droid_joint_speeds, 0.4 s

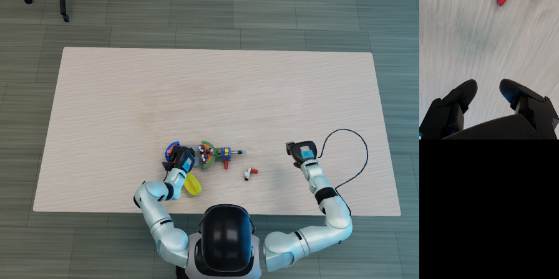R joints -65 -85 80 6 0 3 -12, 323 -262 149, 1 1 -100, 90 44 2, 30, tips -11 63 126, -11 100 124, -47 42 56. L joints -75 46 -125 6 34 60 13, 337 195 52, 40 58 -71, 67 -71 -21, 89, tips 18 26 125, 20 132 131, 46 40 54. Camera 59 57 1200, 30 0 -95, 3 -100 1

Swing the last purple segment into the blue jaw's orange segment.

[0.00, 0.00, 0.00, 0.00, 0.00, 0.00, 0.00, 0.63, 0.000, 0.000, 0.000, 0.000, 0.000, 0.000, 0.000, 0.000, 0.000, 0.02, 0.05, 0.01, 0.03, -0.02, -0.06, 0.07, 0.00, 0.000, 0.000, 0.000, 0.000, 0.000, 0.000, 0.000, 0.000, 0.000]
